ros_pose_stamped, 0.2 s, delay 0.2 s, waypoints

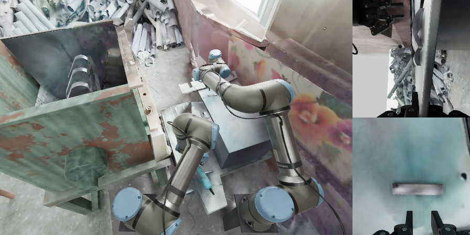R 838 -174 47, 5 -6 -100, -3 100 -6, 26. L 607 -34 -12, 100 8 4, 4 -3 -100, 7. Camera -127 66 920, 62 3 -79, 1 -100 -3
right_pose: {position: {x: 0.8377, y: -0.1740, z: 0.0465}, orientation: {x: -0.017, y: 0.999, z: -0.030, w: 0.024}}
right_gripper: {position: 0.0263}
left_pose: {position: {x: 0.6071, y: -0.0339, z: -0.0118}, orientation: {x: -0.518, y: 0.461, z: -0.498, w: 0.520}}
left_gripper: {position: 0.0070}

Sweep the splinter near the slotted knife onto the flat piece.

right_pose: {position: {x: 0.8352, y: -0.1794, z: 0.0296}, orientation: {x: -0.019, y: 0.999, z: -0.028, w: 0.025}}
right_gripper: {position: 0.0265}
left_pose: {position: {x: 0.6070, y: -0.0339, z: -0.0117}, orientation: {x: -0.514, y: 0.465, z: -0.501, w: 0.518}}
left_gripper: {position: 0.0000}
